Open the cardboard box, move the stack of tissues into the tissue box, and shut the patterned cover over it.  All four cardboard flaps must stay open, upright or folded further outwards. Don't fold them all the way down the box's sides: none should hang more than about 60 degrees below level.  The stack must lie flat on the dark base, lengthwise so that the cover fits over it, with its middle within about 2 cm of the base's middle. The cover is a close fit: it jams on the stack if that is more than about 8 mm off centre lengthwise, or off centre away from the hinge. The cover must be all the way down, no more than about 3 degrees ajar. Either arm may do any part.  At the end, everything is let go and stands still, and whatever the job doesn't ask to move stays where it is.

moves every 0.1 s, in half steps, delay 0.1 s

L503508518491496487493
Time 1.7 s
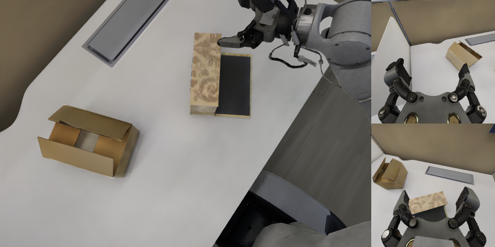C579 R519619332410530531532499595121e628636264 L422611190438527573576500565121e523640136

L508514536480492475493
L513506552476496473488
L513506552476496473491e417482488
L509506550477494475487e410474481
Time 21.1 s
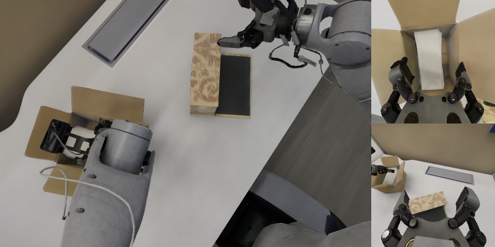C579 R519619332410530531532499595121e628636264 L439662268446582517528498596108e473569189

L488498504
L493498500
hold
hold
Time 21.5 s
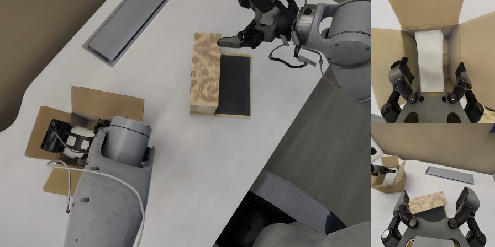C579 R519619332410530531532499595121e628636264 L438662268445582515526500597108e476568192

L515510490498498487494
L531520478493496473494
L523534481495496479495
L506546491498498494500e513512515
L503554493e520520520
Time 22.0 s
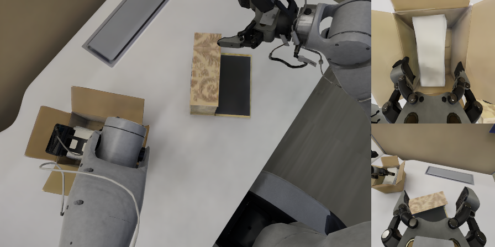C579 R519619332410530531532499595121e628636264 L442669266456589512524498597101e476568193

L501548494
L498540497
L500524497
L502520499
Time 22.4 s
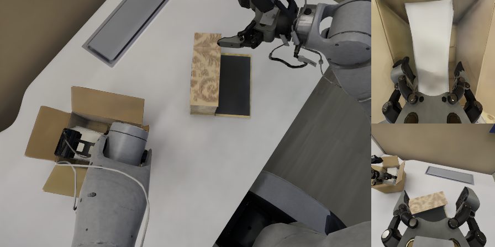C579 R519619332410530531532499595121e628636264 L442676265456589511524500597101e479572195

L500518500e514504512
L502520499e515504514
L499516498
L497514500
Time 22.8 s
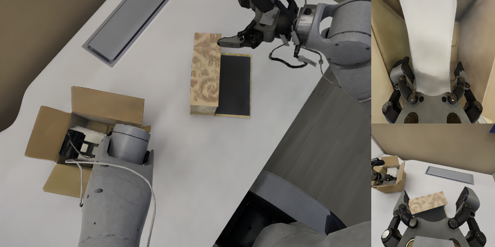C579 R519619332410530531532499595121e628636264 L442679265456589511524499597101e480574197

L502518499
L502518499
L502512499
L502506499500500500460
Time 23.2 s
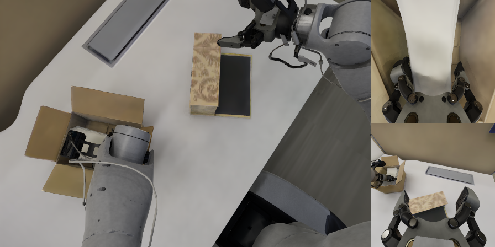C579 R519619332410530531532499595121e628636264 L442682265456589511524500597101e481576197

L500502500500500500460
L500500500500500500460
L500500500500502500460
L500500500500502500460
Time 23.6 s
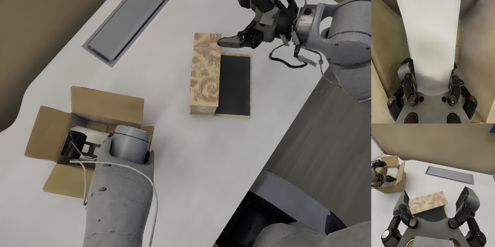C579 R519619332410530531532499595121e628636264 L442682265456589511524499597074e481577197

L500502500500500500460
L500500500500500500460
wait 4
L488500504500502500490
L476500507500506500490
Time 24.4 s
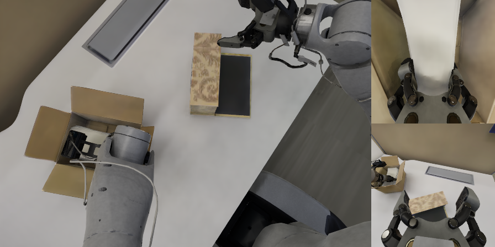C579 R519619332410530531532499595121e628636264 L442683266456589512525499597073e481577198

L479500505
L482500503
L482502506500504500490
L480500507
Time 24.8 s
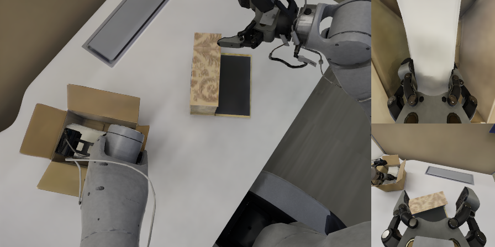C579 R519619332410530531532499595121e628636264 L438682267456589513527499596073e482578198

L487502502
L490502503500502500490
L488500504
L485500503500504500490
